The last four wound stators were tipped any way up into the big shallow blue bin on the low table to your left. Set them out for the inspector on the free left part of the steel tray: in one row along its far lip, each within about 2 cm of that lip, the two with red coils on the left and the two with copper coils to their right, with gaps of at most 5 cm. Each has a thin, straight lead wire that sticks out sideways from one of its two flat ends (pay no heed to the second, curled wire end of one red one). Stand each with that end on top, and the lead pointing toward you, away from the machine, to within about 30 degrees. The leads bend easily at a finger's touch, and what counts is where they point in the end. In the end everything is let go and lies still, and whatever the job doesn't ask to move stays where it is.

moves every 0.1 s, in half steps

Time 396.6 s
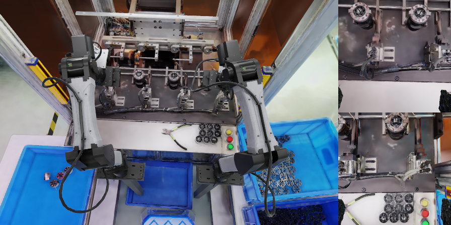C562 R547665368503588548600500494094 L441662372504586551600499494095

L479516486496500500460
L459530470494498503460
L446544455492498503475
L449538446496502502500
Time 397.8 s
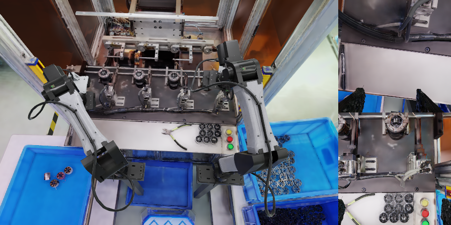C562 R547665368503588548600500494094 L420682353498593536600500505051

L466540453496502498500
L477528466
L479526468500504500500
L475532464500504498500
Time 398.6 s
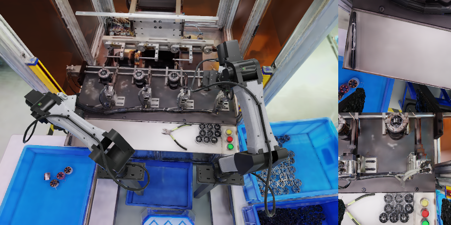C562 R547665368503588548600500494094 L408694339497596529599499513051

L464548453497498492500
L477538466499502492500
L477536468501504494500
L473536462503504494500
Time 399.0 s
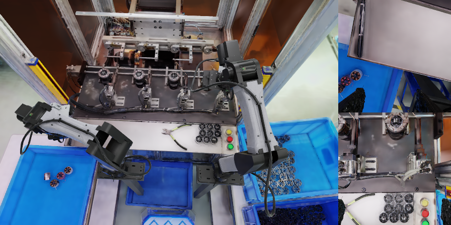C562 R547665368503588548600500494094 L401701331498597526598497518051

L463546451503500492500
L477538468503502492500
L477536470505504493500
L473536466510504495500
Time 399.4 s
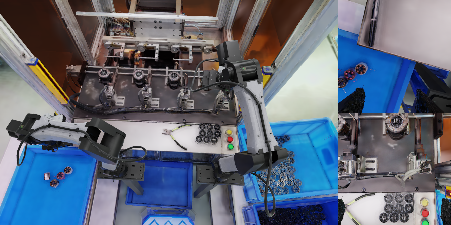C562 R547665368503588548600500494094 L395706324499597525598496521051

L464544453509500493500
L475536466509502493500
L475534470512504497500
L473534468514504499500
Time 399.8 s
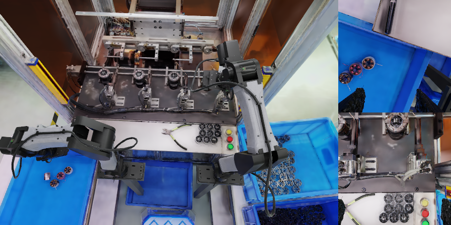C562 R547665368503588548600500494094 L389713316499597526597494524051

L466542455516500499500
L477534470514504499500
L475532472516506501500
L471532468518506504500
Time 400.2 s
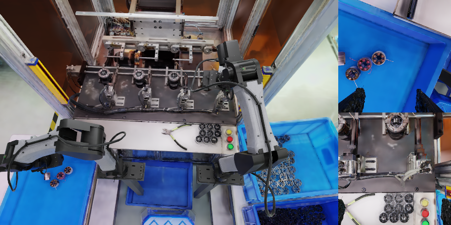C562 R547665368503588548600500494094 L382719307498595530596494526051

L464540455520502504500
L471528468516502505500
L465524471517504511500
L459522468517504515500
